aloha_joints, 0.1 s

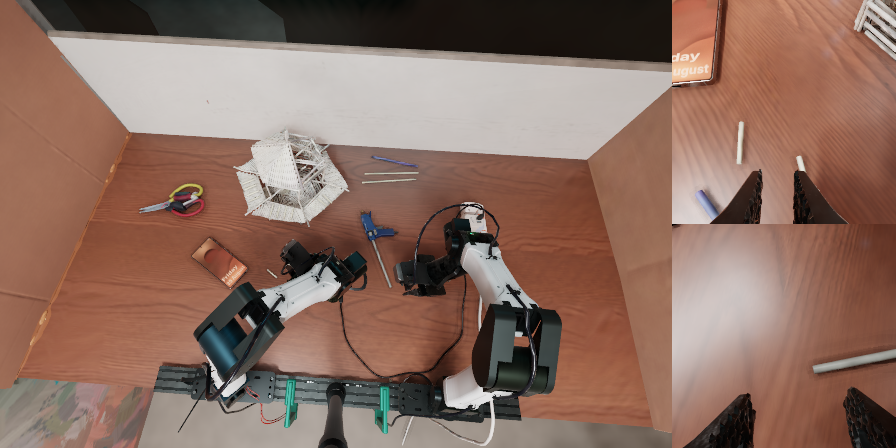R joints -1 103 65 -64 -35 -110, 269 -163 86, -15 57 -81, 97 25 -1, 45. L joints -46 109 66 -58 -50 -101, 297 144 82, 44 64 -63, 80 -60 -6, 13. Camera 66 9 914, 40 3 -92, 7 -100 0
[-0.796, 1.908, 1.157, -1.018, -0.867, -1.768, 0.14, -0.017, 1.794, 1.133, -1.114, -0.610, -1.918, 0.47]

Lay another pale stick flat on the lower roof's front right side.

[-0.779, 1.868, 1.028, -0.913, -0.913, -1.800, 0.13, -0.017, 1.794, 1.133, -1.114, -0.610, -1.918, 0.48]
